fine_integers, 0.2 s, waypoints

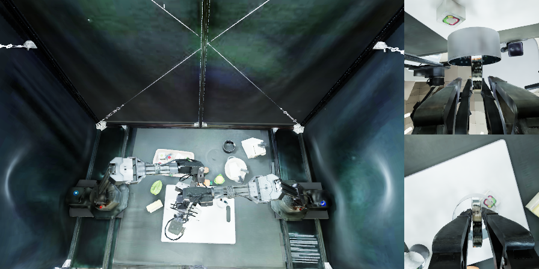R -106 76 137, -32 11 -94, 33 94 0, 11. L -71 65 135, -72 26 -64, -34 -94 -1, 32. Camera -211 12 1240, 43 -2 -90, 1 -100 2
-10612,7625,13701,-4684,-27642,-841,1143,-7066,6536,13480,-26785,4564,12453,3248

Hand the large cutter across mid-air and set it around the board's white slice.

-10603,7612,13678,-4690,-27635,-833,0,-7708,6635,13170,-26796,4576,12362,3218
